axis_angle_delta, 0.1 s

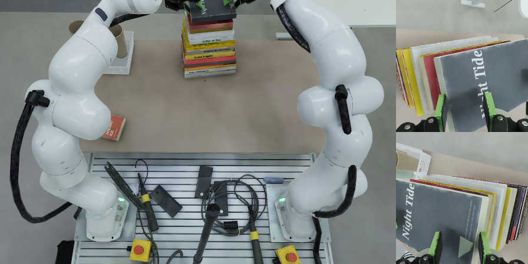R 665 -106 355, 14 56 -82, 26 -82 -51, 46. L 644 33 358, 29 -48 -82, -1 -86 50, 46. Camera -215 16 1171, 40 0 -92, 0 -100 0

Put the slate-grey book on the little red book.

right position: -0.3 1.8 -0.3; rotation: 0.87 0.37 0.33 1.0
left position: -0.1 -0.7 -0.1; rotation: -0.83 -0.02 -0.56 2.1; gripper: 4.6
